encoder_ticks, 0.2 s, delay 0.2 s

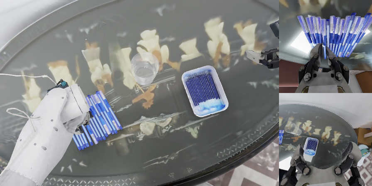R joints -93 -78 117 -118 -59 -32 71, 458 -343 273, 79 22 -57, 28 -96 2, 126. L joints 61 -69 -37 -67 32 44 -66, 402 194 22, 1 1 -100, 27 -96 0, 7. Camera 171 56 1029, 28 -6 -96, -22 -98 0
987,1165,3378,700,1374,1687,2861,126,2737,1263,1629,1281,2410,2554,1293,7

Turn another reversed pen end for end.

987,1165,3378,700,1374,1687,2861,126,2739,1257,1625,1292,2412,2548,1298,22
